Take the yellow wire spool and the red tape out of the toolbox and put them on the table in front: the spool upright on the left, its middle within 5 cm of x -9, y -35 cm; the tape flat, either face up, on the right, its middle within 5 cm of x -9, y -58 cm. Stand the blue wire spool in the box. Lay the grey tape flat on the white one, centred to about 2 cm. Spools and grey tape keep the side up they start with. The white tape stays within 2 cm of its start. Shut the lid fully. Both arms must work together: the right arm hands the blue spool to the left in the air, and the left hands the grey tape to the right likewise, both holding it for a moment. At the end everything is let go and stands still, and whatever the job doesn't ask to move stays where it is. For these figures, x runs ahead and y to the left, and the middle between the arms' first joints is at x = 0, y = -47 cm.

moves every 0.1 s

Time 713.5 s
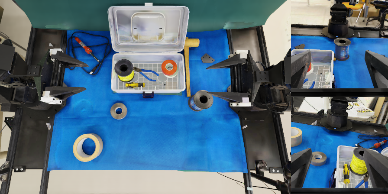C578 R543598285400504499498484599063 L458597289600498501501493400062

R497508504500502495500 L502509496500501506500
R494515508500503489500 L504518493500503511500
R491523514499505483495 L507525488500505517493
R489522518498506481495 L509527485500506519493
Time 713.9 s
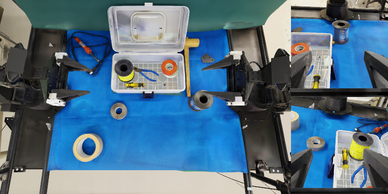C578 R541605287402519502499484599060 L459605287599514499500493400058

R488522519498507480494 L509527483500506521493
R487522518498506479500 L509525483500506521500
R488522518497506479495 L509524483500506521494
R488521518497506479500 L509524484501505521500
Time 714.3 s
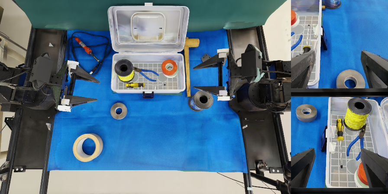C578 R538616293411545508502486599054 L462617283591541493496493400051

R488521518496506480494 L509522484501505521495
R488520518497506480500 L509522484502505521500
R489520517496506480495 L509522484503505521495
R489519517496506480500 L509521484503505521500
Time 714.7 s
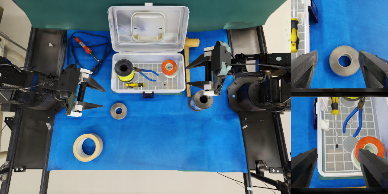C578 R535626299427568510504489599048 L464628278576565491493494400046

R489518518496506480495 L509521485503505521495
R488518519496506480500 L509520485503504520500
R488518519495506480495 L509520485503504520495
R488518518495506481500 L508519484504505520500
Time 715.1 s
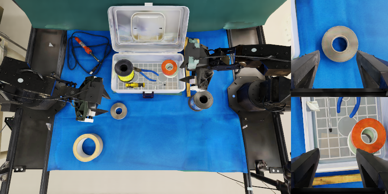C578 R532635304449586510507493599043 L466639274554584491491495401040

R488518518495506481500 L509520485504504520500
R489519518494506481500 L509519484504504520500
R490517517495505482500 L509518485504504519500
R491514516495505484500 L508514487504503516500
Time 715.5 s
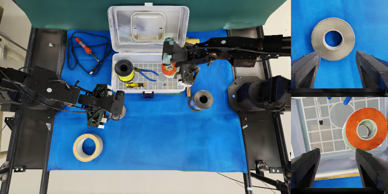C578 R530644309473596505512498599042 L467649271529596494488498401039

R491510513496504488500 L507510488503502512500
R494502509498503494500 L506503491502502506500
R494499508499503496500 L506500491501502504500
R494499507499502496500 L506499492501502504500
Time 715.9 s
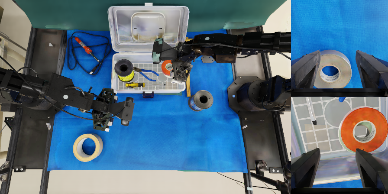C578 R528648311485599502514500599042 L468654269517599497486499401039

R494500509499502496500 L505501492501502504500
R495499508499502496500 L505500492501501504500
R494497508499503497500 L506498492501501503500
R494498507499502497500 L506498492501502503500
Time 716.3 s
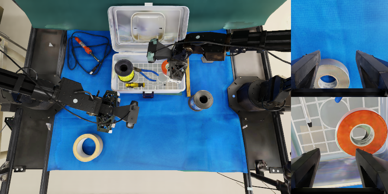C578 R527651313492600500515501599042 L468657268509600499486500401039

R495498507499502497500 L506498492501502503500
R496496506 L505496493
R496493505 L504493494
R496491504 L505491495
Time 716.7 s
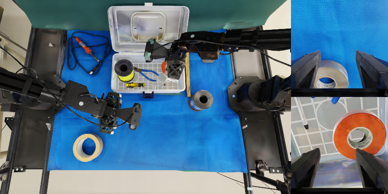C578 R527653314496600499516502599042 L469658267505600500485500401039

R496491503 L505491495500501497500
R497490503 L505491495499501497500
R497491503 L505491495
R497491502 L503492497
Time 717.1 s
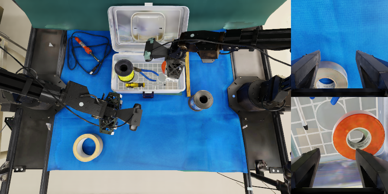C578 R527652314495600499516501599042 L469658267506600500484501401039

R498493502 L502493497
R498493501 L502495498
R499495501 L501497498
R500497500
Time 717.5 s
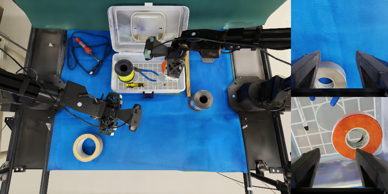C578 R526651314494600500517501599042 L470656266507600499484500401039

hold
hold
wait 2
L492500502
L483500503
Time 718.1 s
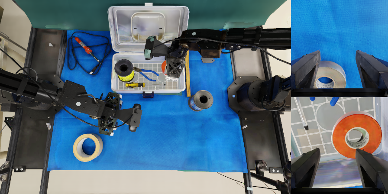C578 R526650314494600500517501599042 L469655266508600499484500401039

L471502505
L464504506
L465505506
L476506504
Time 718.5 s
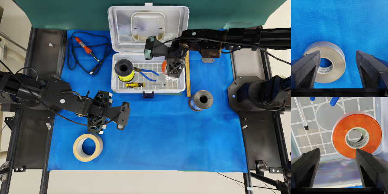C578 R526650314494600500517501599042 L460654267509600498484500401039

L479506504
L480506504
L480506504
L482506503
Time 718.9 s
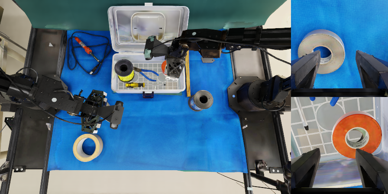C578 R526650315494600500517501599042 L455654268509600498484500401039

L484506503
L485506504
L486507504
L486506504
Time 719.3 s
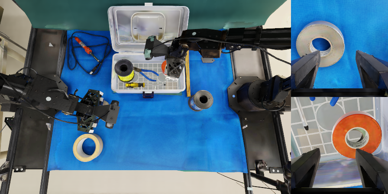C578 R526650315494600500517501599042 L452654268510600498484500401039

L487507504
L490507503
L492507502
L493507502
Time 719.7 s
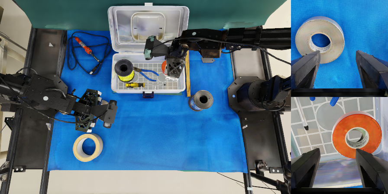C578 R526650315494600500517501599042 L451654268510600498484500401039

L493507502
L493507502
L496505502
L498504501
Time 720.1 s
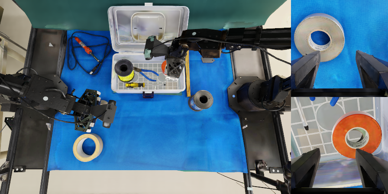C578 R526650315494600500517501599042 L449655269508600498484500401039

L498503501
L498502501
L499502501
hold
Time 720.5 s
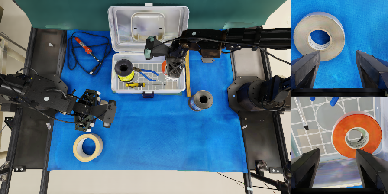C578 R526650315494600500517501599042 L449656269508600499484500401039

hold
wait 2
R500509502 L501509501
R499519503 L501518502
R500527503 L501524502
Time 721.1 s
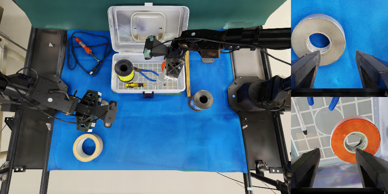C578 R525652315492600501517501598042 L449660269507600499484500401039

R502532501 L501525502
R503529500 L501521502
R503525500 L501518502
R504517499 L501510502
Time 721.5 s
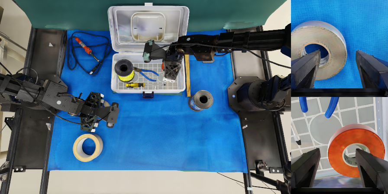C578 R524659316492600501518501598042 L449666269508600499484500401039

R505511498 L500505502
R504508499 L500501502
R504507499
R504507499
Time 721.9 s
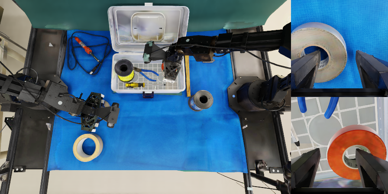C578 R525661316492600500517501598042 L449667269508600499484500401039

R504506499 L500500502
R502504499500500499460 L500500502501500500461
R501502500500500499460 L500500501500500500461
R501501500500500499472 L500500501500500500475
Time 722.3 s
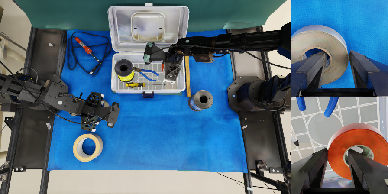C578 R525662316493600500517501598022 L449667269508600499484500401024

R500500500500500499478 L500500500500499500477
R501501500500500499478 L500500500500499500477
R500501499500500500478 L500500500500500500477
R498494498 L501494500
R498488497 L502489500
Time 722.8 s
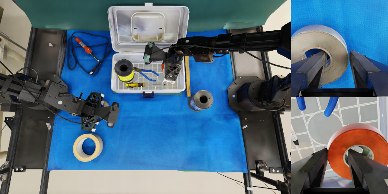C578 R526662316495600500517501598022 L449667270507600499484501401024

R495467493 L502471499
R491446489 L506455498
R488438488501499504490 L507451497
R489441489501499504490 L507456498
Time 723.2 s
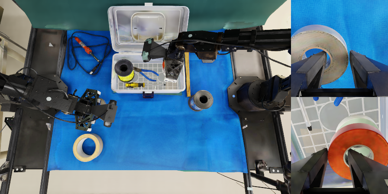C578 R525649313497600499517501599022 L448655270506600500484501401024

R491460494501500504490 L506471498
R493475496501500504490 L506484498
R494485498501500504490 L505492498
R494486499501500504490 L506493497
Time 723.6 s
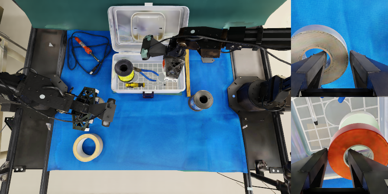C578 R525645312498600499517501599022 L448652270505600500484501401024

R494487499501500504490 L507492497
R494487499501500504490 L507493497
R495490499501500503490 L505495498
R497494499 L503497498
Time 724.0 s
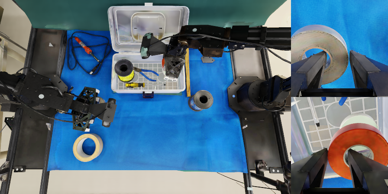C578 R524642311495600500517501599022 L450650270507600499484501401024

R498497500 L501499499
L500499499
hold
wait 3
R502500485500498500490 L505497499504499500490
